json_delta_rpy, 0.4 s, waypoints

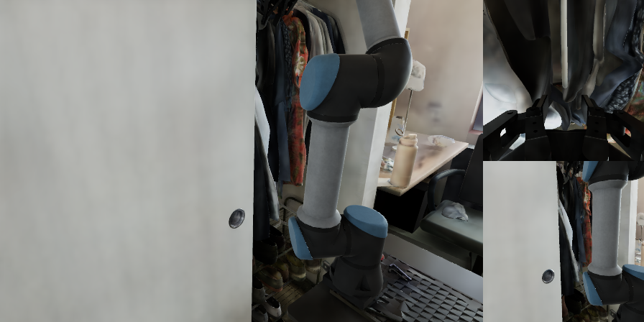R 472 -76 746, 54 -4 -84, -7 -100 0, 41. Camera -342 732 702, 71 -59 -38, -64 -77 0

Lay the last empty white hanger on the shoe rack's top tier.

{"arm": {"position": {"x": 41.7, "y": -3.4, "z": -10.7}, "rotation": {"roll": 0.5, "pitch": 3.0, "yaw": 0.2}, "grip": 0.31}}
